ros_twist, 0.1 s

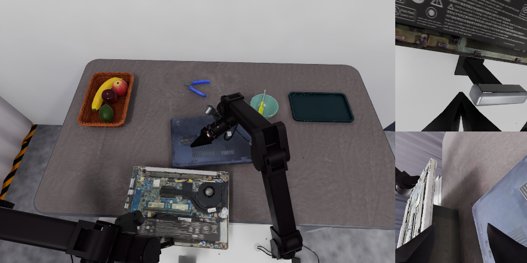R 336 -11 95, -46 81 -36, 54 -7 -84, 51. L -33 78 140, -8 -34 -94, 26 -92 31, 0. Camera -32 -40 849, 49 2 -87, 3 -100 -1

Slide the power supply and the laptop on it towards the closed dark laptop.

right_twist: {linear: {x: 0.000, y: 0.000, z: 0.000}, angular: {x: 0.00, y: 0.00, z: 0.00}}
right_gripper: {position: 0.052}
left_twist: {linear: {x: 0.004, y: -0.003, z: -0.065}, angular: {x: 0.00, y: 0.00, z: 0.00}}
left_gripper: {position: 0.000}
